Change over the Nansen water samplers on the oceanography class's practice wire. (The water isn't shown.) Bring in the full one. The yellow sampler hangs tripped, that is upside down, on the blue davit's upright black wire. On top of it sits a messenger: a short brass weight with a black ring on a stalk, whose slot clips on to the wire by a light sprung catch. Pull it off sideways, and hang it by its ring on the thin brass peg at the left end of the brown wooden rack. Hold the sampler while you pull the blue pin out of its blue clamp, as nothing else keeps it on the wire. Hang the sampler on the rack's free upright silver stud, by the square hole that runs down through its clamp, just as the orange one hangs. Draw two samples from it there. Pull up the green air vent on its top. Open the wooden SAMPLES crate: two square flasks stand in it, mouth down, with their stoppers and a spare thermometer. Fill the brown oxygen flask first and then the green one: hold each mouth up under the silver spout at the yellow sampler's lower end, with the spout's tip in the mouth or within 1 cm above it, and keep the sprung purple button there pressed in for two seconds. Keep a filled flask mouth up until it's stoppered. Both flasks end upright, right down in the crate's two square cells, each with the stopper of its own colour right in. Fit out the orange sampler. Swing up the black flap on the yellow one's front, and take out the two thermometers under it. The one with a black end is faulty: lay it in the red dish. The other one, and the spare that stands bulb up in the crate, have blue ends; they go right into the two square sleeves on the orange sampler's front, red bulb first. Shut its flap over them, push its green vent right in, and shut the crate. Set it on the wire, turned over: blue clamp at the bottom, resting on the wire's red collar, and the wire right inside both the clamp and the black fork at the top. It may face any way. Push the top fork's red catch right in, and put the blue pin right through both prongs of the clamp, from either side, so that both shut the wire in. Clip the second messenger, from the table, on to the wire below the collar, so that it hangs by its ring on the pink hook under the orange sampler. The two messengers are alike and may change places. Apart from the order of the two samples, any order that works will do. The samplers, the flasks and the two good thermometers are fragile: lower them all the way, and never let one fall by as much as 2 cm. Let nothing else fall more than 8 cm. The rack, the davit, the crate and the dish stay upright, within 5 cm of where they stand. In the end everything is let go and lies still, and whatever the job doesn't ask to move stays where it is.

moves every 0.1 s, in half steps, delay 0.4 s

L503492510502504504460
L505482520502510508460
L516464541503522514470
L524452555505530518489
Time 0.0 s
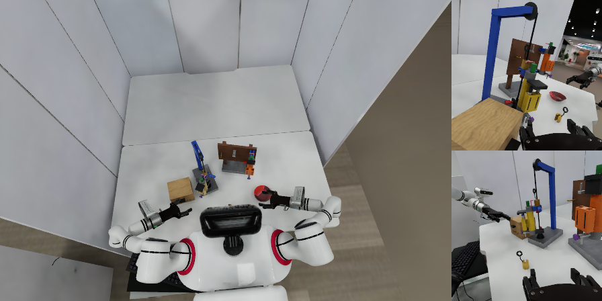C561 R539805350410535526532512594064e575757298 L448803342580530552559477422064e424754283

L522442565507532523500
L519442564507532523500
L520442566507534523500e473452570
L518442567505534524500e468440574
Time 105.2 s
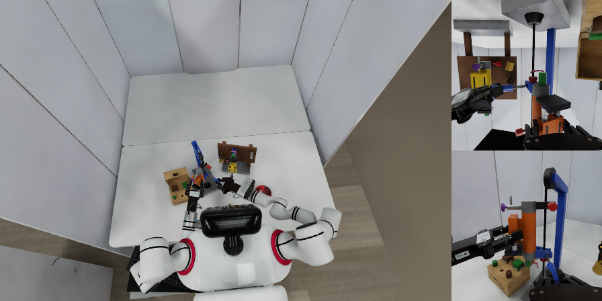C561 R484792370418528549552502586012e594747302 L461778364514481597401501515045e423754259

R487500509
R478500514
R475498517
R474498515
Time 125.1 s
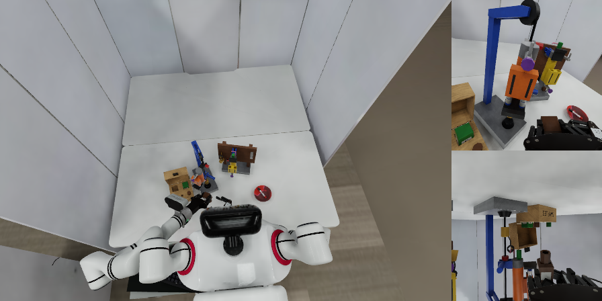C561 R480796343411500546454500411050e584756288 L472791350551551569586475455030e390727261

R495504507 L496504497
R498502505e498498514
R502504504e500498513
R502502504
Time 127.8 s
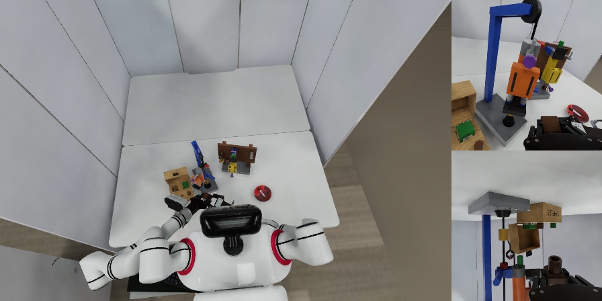C561 R471797349411500546454500411030e578757295 L472792349551551569586474456032e390727261

hold
hold
L496500493
L492500484
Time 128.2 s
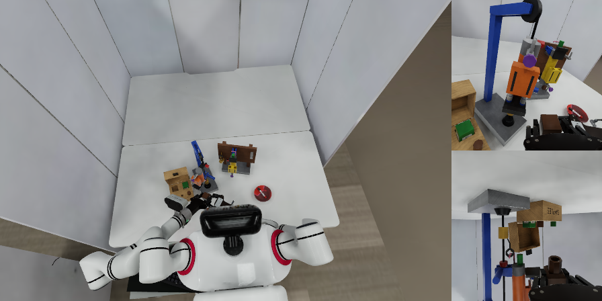C561 R471796349411500546454500411030e578757295 L472792349551551569586474456043e391727260

L482500464
L472500449
R499500498484500508490 L471502443
R499500498468500516490 L472502445
R499498498442498532490 L484502468
R501498502419498543490 L494504488
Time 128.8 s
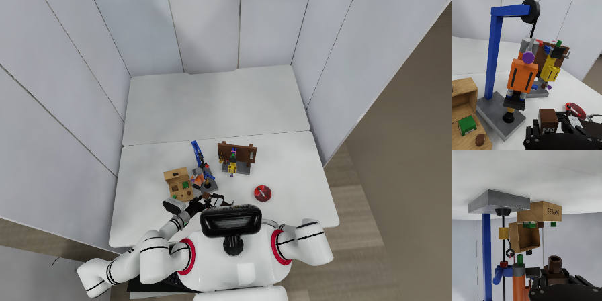C561 R471796349412500547453497412030e578757295 L468791342551551569586474456043e392725251

R501498502412500547490
R501496502410500548490
R501496502410500548490
R502496504412500547490e502500499
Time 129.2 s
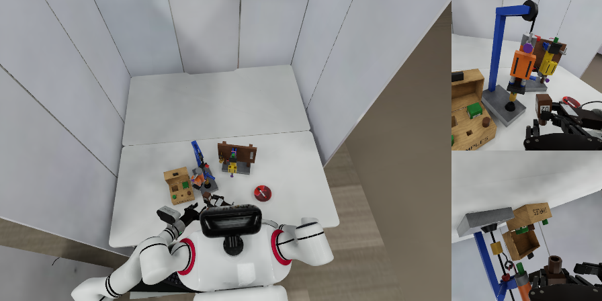C561 R471797348411501546461445426030e577756297 L466791336551551569586474456043e395722242

R501496502410500548490e502502495
R499500498409498546490
R499500498410498548490
R499496503412500547490e499500498
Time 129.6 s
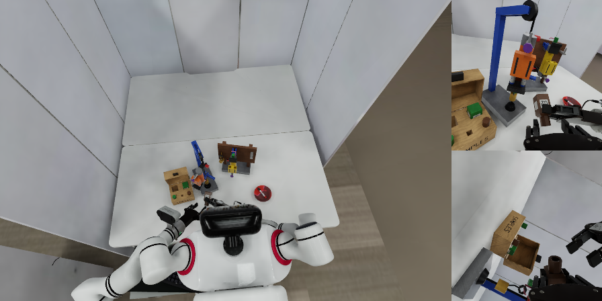C561 R471796349411500546491402483030e577756300 L466791336551551569586474456043e395722242

R498496501410500548490e501502493
R498498496410500548490
R499500498410500548490
R499496503410500548490
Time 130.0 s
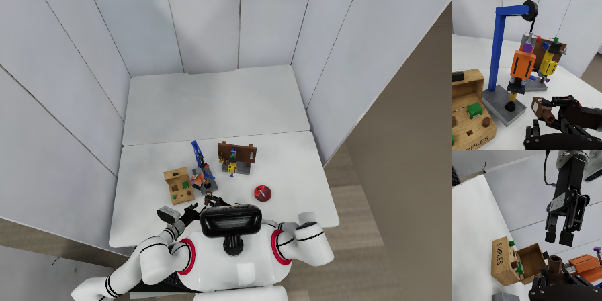C561 R471796349411500546525417549030e577756301 L466791336551551569586474456043e395722242

R501496502426500540490e504502494
R501496502442500532490e505504484
R512510505467502514490
R522514518490504498490
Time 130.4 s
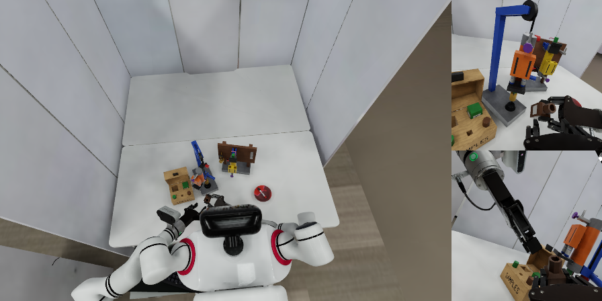C561 R471796349411500546545478586030e577756300 L466791336551551569586474456043e395722242

R541524533496510493490 L504506504504498498460
R552530541494514492490e520500481 L512512510505496497460
R556534544493514490490e519500479 L520512512506496495469
R531520522496506493490 L513504509504498496489
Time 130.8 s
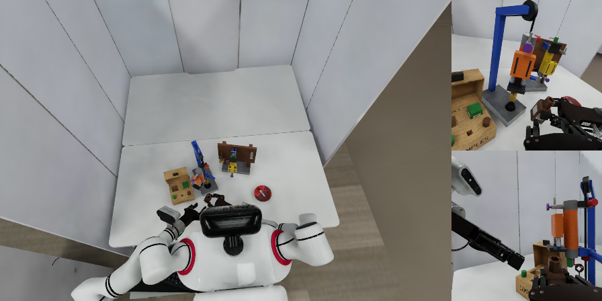C561 R473798350412501548548501588030e578756299 L466792336551551569586474456043e396723241

R531520522497506495490 L522516516509496495500
R541524533495510494490 L534528528517494494500
R555532546494514492490 L546532533519490488500
R537520528497510495490 L532516524512492489500
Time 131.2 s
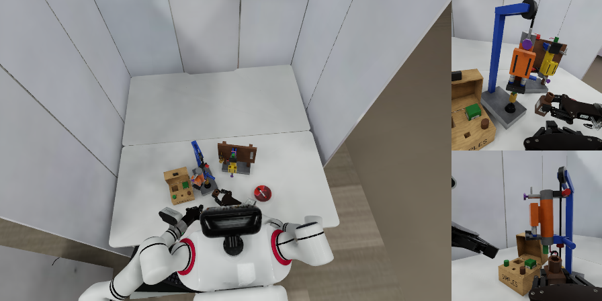C561 R483804359417509555555501583030e582755297 L468795338550547572586476456000e405731237

R534520528496510493490 L533516526512492489500
R543524536494512492490 L537526533518492491500
R557530545494514492490 L548532536520490486500
R537522528496508496490 L535512529514492488500
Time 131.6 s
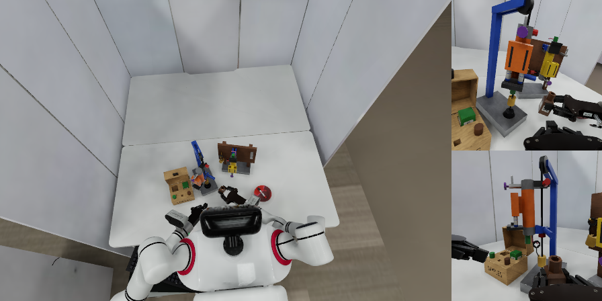C561 R490808365422513561561501579030e583755297 L473800342549538578587477457000e421741234

R532520528497508495490 L536506531512492492500
R541522537496510493490 L538510539515494495500
R552530545493514490490 L548516545517494494500e523532562
R523516540495508494490 L555498555515498499500e489528562
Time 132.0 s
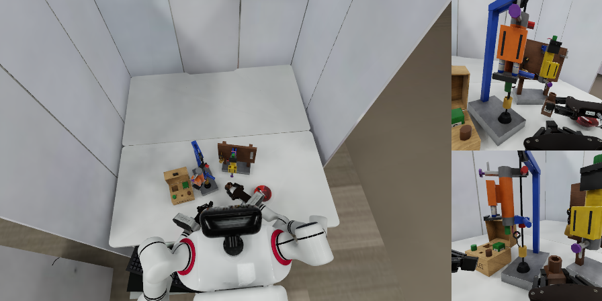C561 R499813372427520566567501574030e584754297 L479807347547527584588478458000e438749238

R494504532 L556492557510502502500
R481496525 L547488548509502504500
R482496518 L544484547505504509500
R483494515 L545476549502504513500
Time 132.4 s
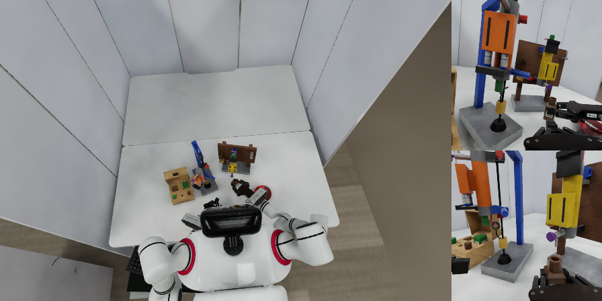C561 R506818380434526570573500568030e584754299 L489810356544518588590485458000e444755247

R485494514 L546472546504506512500
R489496510 L533484530500504504500
R496498504 L525486528500502504500
L523486527500502504500
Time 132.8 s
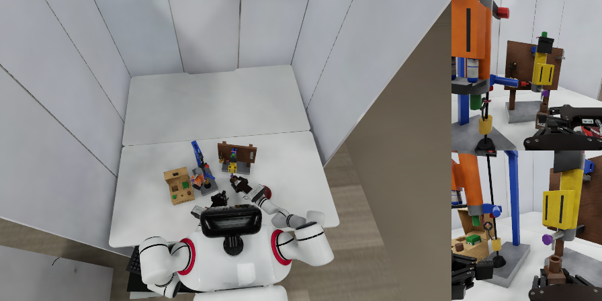C561 R503818384434526570573500569030e581754302 L497807365545519587589494455000e441757255

L522484525501502502500
L519488520501502502500
L519490515500502500500
L516492514500502500500
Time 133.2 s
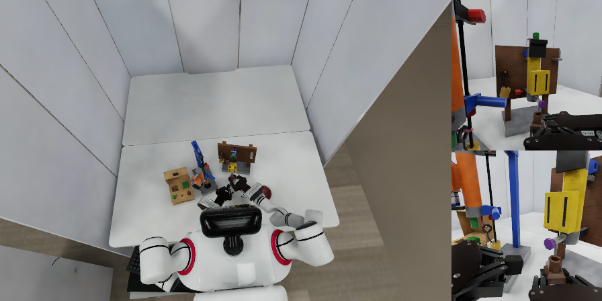C561 R503818384434526570573500569030e581754302 L501805371545521587589499454000e440758260

L514492511
L511494508
L509496509
L507498510
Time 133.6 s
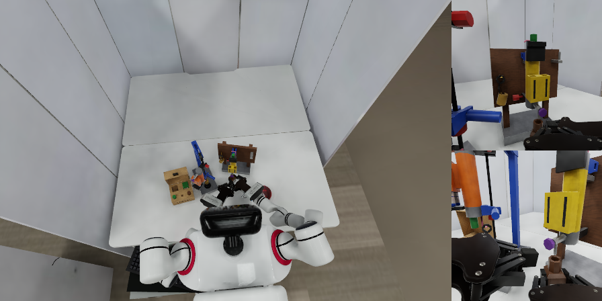C561 R502818385434526570573501569030e581754303 L503804374545521586588501453000e439758263

L506498512
L505496511
L505494506
L505496502
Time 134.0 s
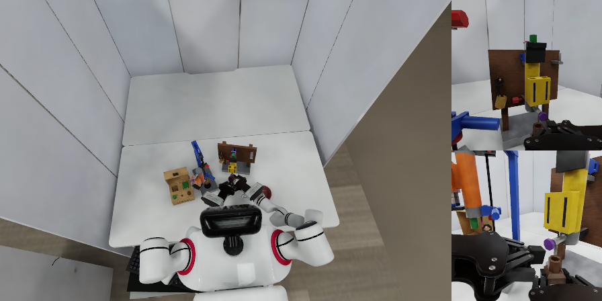C561 R502817385433526570573501569030e581754303 L504804375546522586588501453000e439759265

L504496500
L504496500
L504496500
hold
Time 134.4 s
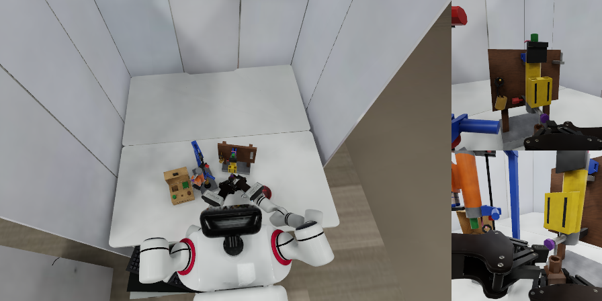C561 R502817385433526570573501569030e581754303 L504804376546522586588501453000e439759267

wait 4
R500498500 L502500504
R499496498 L503500505
R501498497 L499502507
R504500498 L498502510
R504500500 L499500512
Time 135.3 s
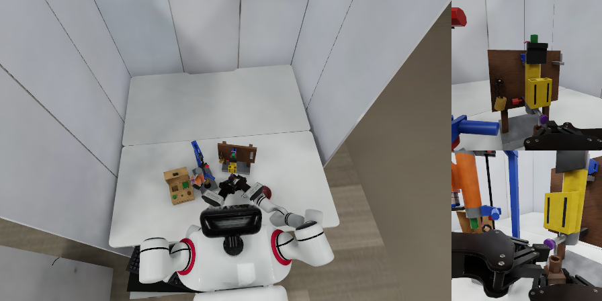C561 R502817385433526570573501569030e581754303 L505803376546521586588500453000e439759267

L499498507
L499498507
L498500510
L497500508
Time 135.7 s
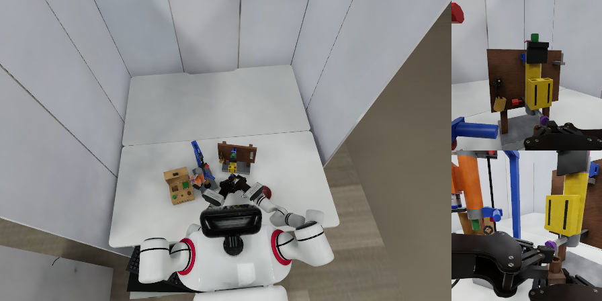C561 R502816384433525570572500569030e581754302 L505803378546522586588500453000e438759269

L497500504
hold
hold
hold
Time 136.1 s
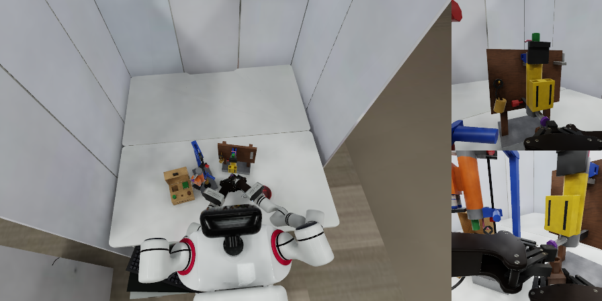C561 R502816384433526570572500569030e582753302 L505803379546521586588500453000e438759270

hold
hold
hold
hold
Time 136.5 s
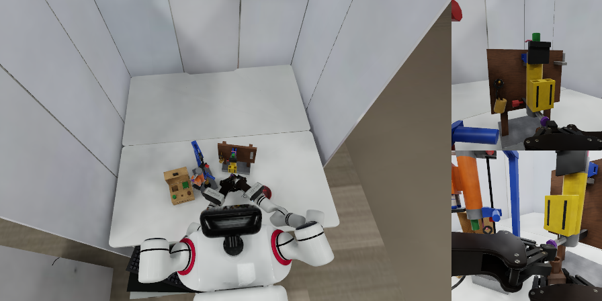C561 R502817384433526570573500569030e582753302 L505803379546521586588500453000e438759270

hold
hold
hold
hold
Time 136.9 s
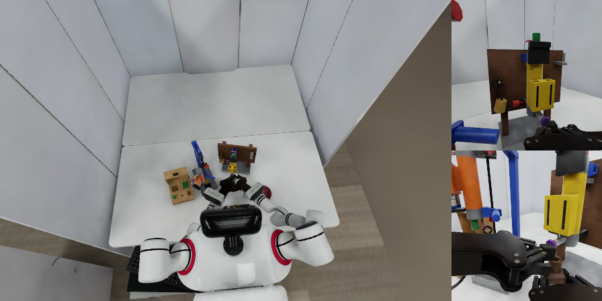C561 R502817384433526570573500569030e582753302 L505803379546521586588500453000e438759270

hold
hold
hold
hold
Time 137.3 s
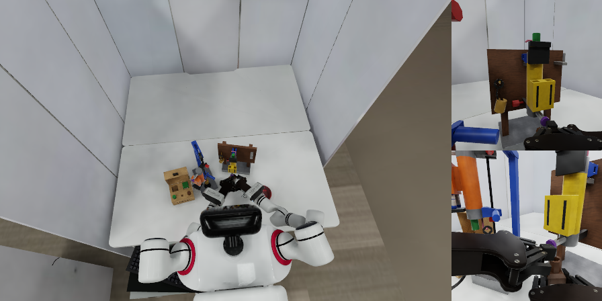C561 R502817384433526570573500569030e582753302 L505803379546521586588500453000e438759270

hold
hold
hold
hold
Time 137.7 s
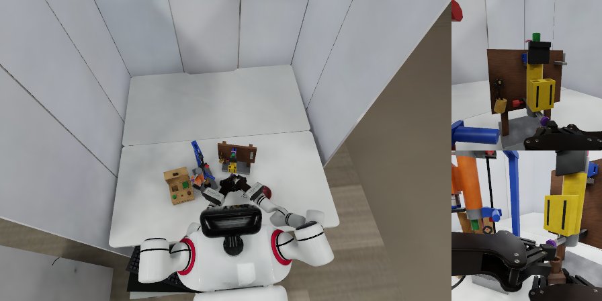C561 R502817384433526570573500569030e582753302 L505803379546521586588500453000e438759270

hold
hold
hold
L496498496
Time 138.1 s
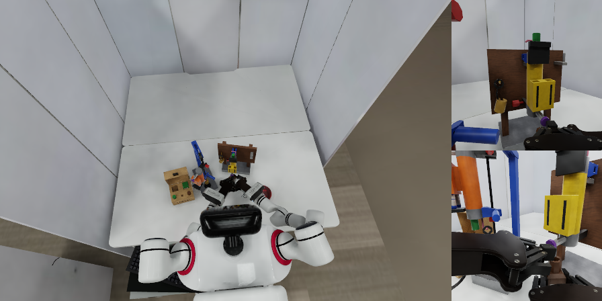C561 R502817384433526570573500569030e582753302 L505803379546521586588500453000e438759270

L492496488
L474492466496500504536
L458492447492502506536
L459502454491500505528
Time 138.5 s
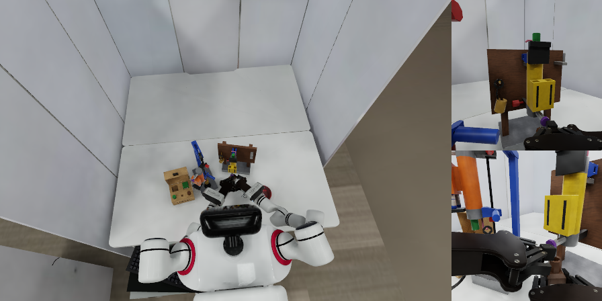C561 R502817384433526570573500569030e582753302 L505803379546521586588500453000e437759269

R504500496 L456508453488500506509
R507500492 L455498447488500506500
R510502488 L447500439488500508500
R504502491 L464508455490500507500
